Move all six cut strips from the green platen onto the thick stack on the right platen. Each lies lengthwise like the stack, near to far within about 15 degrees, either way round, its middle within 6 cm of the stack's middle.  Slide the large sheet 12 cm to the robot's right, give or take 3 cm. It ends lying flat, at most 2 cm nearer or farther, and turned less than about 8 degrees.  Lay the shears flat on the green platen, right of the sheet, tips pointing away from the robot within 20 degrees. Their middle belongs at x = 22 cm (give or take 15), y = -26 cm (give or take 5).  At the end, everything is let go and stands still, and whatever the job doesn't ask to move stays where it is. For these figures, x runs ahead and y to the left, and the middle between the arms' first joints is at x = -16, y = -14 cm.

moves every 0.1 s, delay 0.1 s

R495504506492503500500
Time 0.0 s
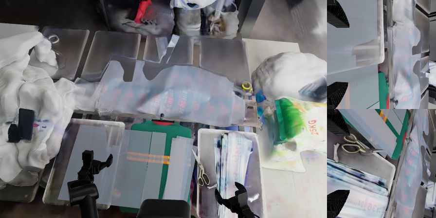C561 R584822314479560577596496529105e592746190 L412826360518560578598497480105e429783233

R490507511485506499500
R484500519485505499500
R483501520485505500500
R484501522485506499500
R485500523485506499500
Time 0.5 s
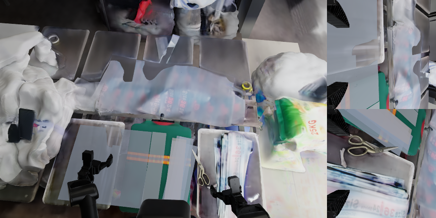C561 R579828317489583555599502517105e594759205 L412826360518560578598497480105e429783233

R484500524485506500500
R485502524485506500500
R486507527485506499500
R488516523481508498500e516503577
R482522526479508499500e515498579
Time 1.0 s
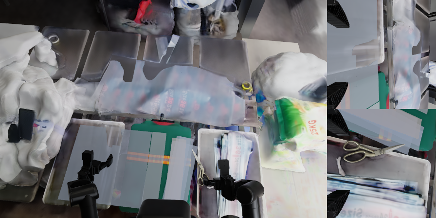C561 R571831325494593536600504507105e593773236 L412826360518560578598497480105e429783233

R481525527479508499500e513493576
R485525523482506498500e508491564
R491515513491502498500
R493510509494501499500
R492511509494502500500e503492524
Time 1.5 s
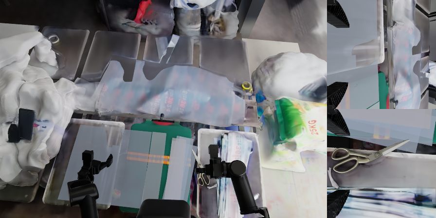C561 R565841334498599513600502497105e596772260 L412826360518560578598497480105e429783233

R491510510495502500500e506490524
R495508507495501499500
R494507505496501500500
R495506505497501500500
R496505505498501499500e507490514
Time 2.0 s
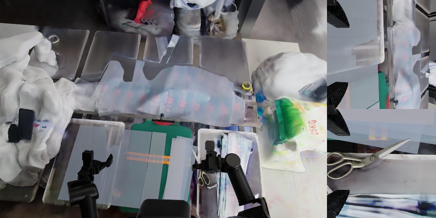C561 R561845337498600505600502494105e595769269 L412826360518560578598497480105e429783233

R496505505498501499500e509488514
R499504504497500499500
R496504503
R498502502
Re502497503
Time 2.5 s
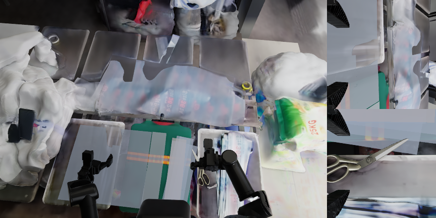C561 R560847339499600502600501492105e596766273 L412826360518560578598497480105e429783233

hold
hold
hold
hold
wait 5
R502508500499501500460
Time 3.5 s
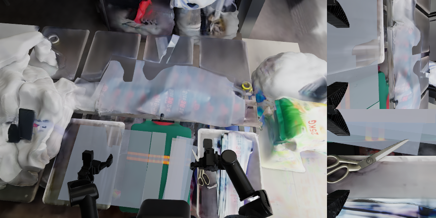C561 R560847339499600502600501492105e596766274 L412826360518560578598497480105e429783233

R504514500499502500460
R505513499499502499460
R502511499500501500474
R500511499500500500490
R500510498
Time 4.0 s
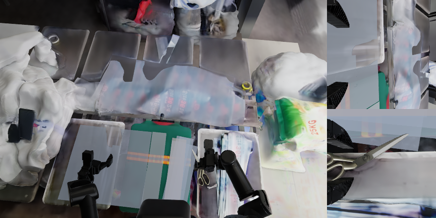C561 R561852340499600502600501490059e596766274 L412826360518560578598497480105e429783233

R499509498e502498502
R500505499e503497502
R503505499
R502507499
R501508499
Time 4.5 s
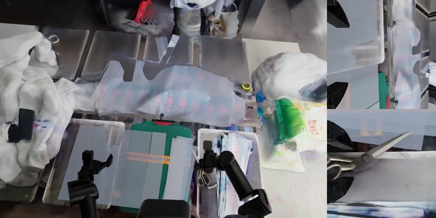C561 R561855339499600502600501491059e596766275 L412826360518560578598497480105e429783233

R500505499
hold
hold
hold
R500501500500500500460
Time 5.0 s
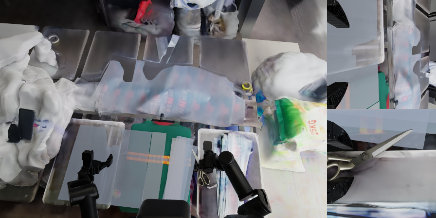C561 R561856339499600502600501491059e596766275 L412826360518560578598497480105e429783233

R500500500500500500460
R499501499500501500465
R500501498499501500482
R501500498499500500483
R501500498500500500483
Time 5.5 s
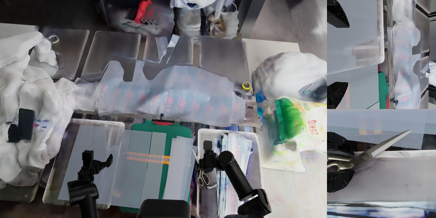C561 R561856339499600502599501490032e596766275 L412826360518560578598497480105e429783233

R501500498
hold
hold
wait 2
R502494499499501500490
R503488499499502500490
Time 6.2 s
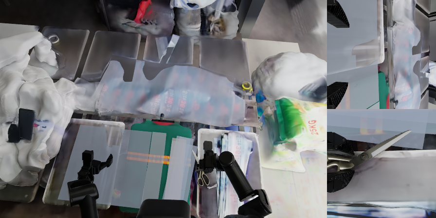C561 R561855338499600501599501489032e596766274 L412826360518560578598497480105e429783233

R506489501501508500490
R508493501501513500490
R510500497500515500490
R508502498500514500490
R505501498500509500490
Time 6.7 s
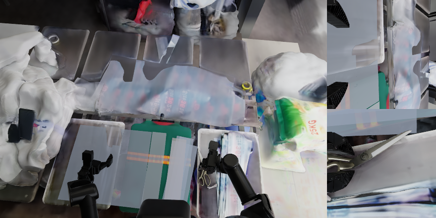C561 R566853338500600501595500469032e598766270 L412826360518560578598497480105e429783233

R501502500500504501490e506496499
R500505501e506495502
R502506501
R502506501500501500490
R501505501
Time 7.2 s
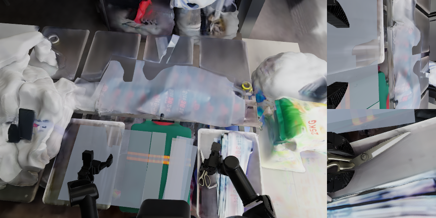C561 R566855338499600501594501466032e599766269 L412826360518560578598497480105e429783233

R501503500
R501503500
R500503499
R500503499
R501503499
R501503499
R500503499
R500503499
R501503499
R501503499
R500503499
R500503499
R501503499
R501502499500500499540
R500502499500500499540
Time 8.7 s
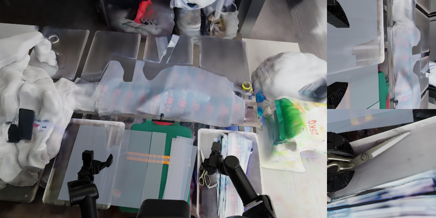C561 R567855338499600502594501465037e600766269 L412826360518560578598497480105e429783233

R499493498500500500540
R499483499500500500540
R491477500500499499536
R480477500500497497526
R467486498500495497513e496499509
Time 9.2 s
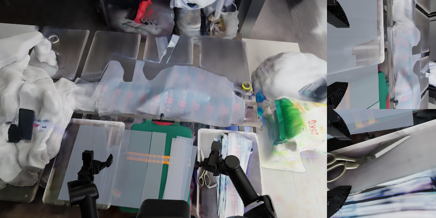C561 R563848337502600500594498466102e599766269 L412826360518560578598497480105e429783233

R462494497500493497500e493499513
R466497496500493496500
R464497497500494496500
R462496497499494496500e484502517
R462496498499493497500e490495523
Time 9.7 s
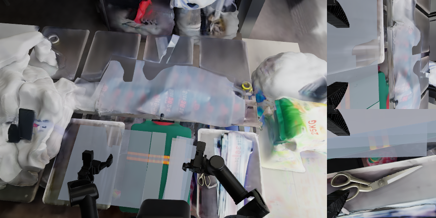C561 R545847334508600499597492475106e593768275 L412826360518560578598497480105e429783233

R465498498500494497500
R465500497500495497500
R467500497500496497500e488492523
R481499499500497498500e494491519
R485501500
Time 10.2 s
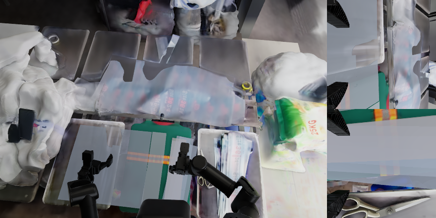C561 R529847332512599499598487483106e587766284 L412826360518560578598497480105e429783233

R485503500
R483503499
R487501500e496493512
R491501500e500490514
R494500502
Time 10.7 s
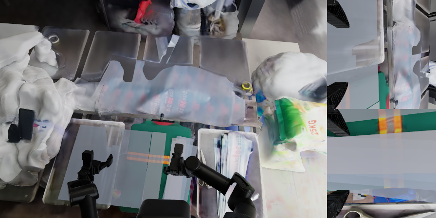C561 R523849331513599498598487483106e583765288 L412826360518560578598497480105e429783233

R494500500
R492500500
R493501500e499492511
R493501500e500489513
R499499502
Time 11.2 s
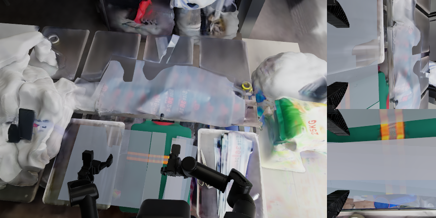C561 R519850330513599498598487483106e582763291 L412826360518560578598497480105e429783233

R500499502
R499499501
hold
R500510500
R500522499
R500523498
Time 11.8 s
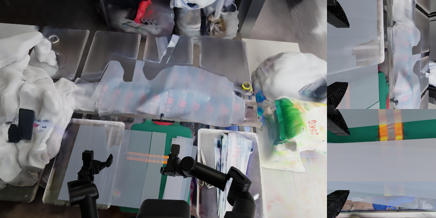C561 R519853331512599500598488483106e581762293 L412826360518560578598497480105e429783233

R500519496500499499500
R500513498e497497505
R500510498e498495506
R508505501
R512501500
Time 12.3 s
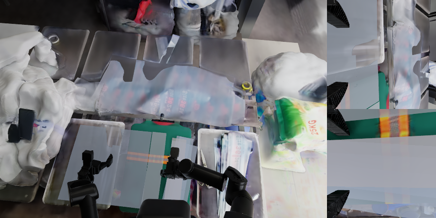C561 R520860330513599499598487484106e581762293 L412826360518560578598497480105e429783233

R516500498500500501500
R515500497
R516501496500500502500
R514501496
R515500497e515492498
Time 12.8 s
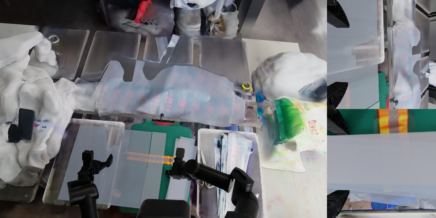C561 R528861329511599500598489484106e587760291 L412826360518560578598497480105e429783233

R512500497501500501500e514492499
R509500499
R508500499
R507499499500499501500
R508500499
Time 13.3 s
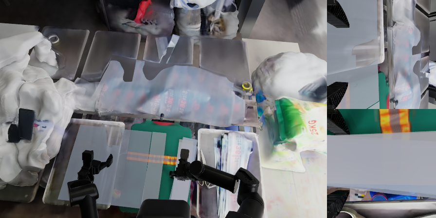C561 R533861328510600500598490484106e591758290 L412826360518560578598497480105e429783233

R507500499
R505499499
R501500500501500503500
R497501500501500506500
R497502500501500507500
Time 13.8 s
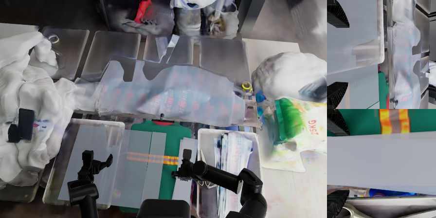C561 R534861328505600501599495484106e594757289 L412826360518560578598497480105e429783233

R497501501501500507500
R499500500501500504500
hold
hold
hold
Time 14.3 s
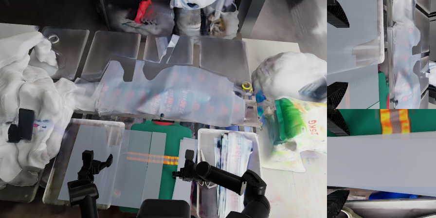C561 R534862328499600502599501484106e597756288 L412826360518560578598497480105e429783233

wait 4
R499500500500500500494
R499500500500500500494
R498499500500500500489
R498499500500500500489
R499499500500500499489
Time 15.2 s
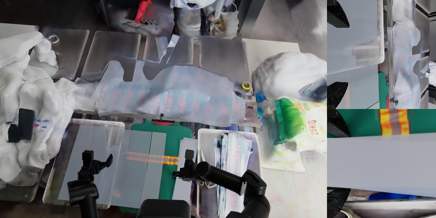C561 R533861328499600502599502484097e597756288 L412826360518560578598497480105e429783233

R500501499500500499489
R500501499500500500494
R500501499500500500494
R501501499499500500494
R501501499499500500504
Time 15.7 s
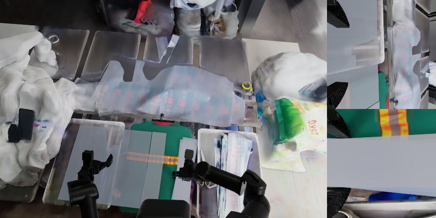C561 R532861328499600502599502484096e597756288 L412826360518560578598497480105e429783233

hold
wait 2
R501495500500500499490
R501489500
R499479500
R499472503
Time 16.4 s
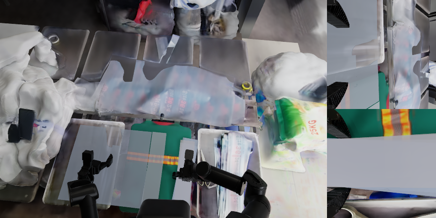C561 R533858327500600501599500484096e599754287 L412826360518560578598497480105e429783233

R512470506
R526471507501499501490
R536482507
R536491507502499500490
R536497505
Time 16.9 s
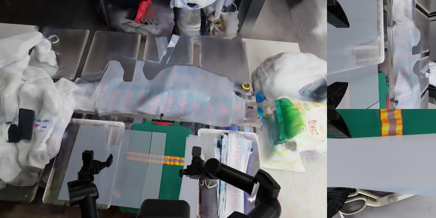C561 R546848328500600502599500485096e608747284 L412826360518560578598497480105e429783233

R536497506501499500490e515491487
R536497507e514492487
R536499505501500500490
R537499504
R537498504501499500490
